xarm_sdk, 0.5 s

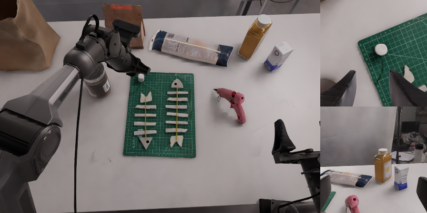R 186 -304 235, 100 1 -4, 0 -100 -8, 100. L 445 87 114, 30 -17 -94, -48 -88 0, 35. Camera 16 23 744, 42 -3 -91, -7 -100 0
right.set_servo_cartesian([186.2, -303.7, 234.7, -117.5, -84.6, -62.3])
right.set_gripper_position(850)
left.set_servo_cartesian([445.5, 86.9, 113.6, 179.7, -20.2, -28.6])
left.set_gripper_position(297)

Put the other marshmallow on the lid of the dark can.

left.set_servo_cartesian([451.7, 68.2, 72.6, 179.7, -20.1, -30.6])
left.set_gripper_position(302)
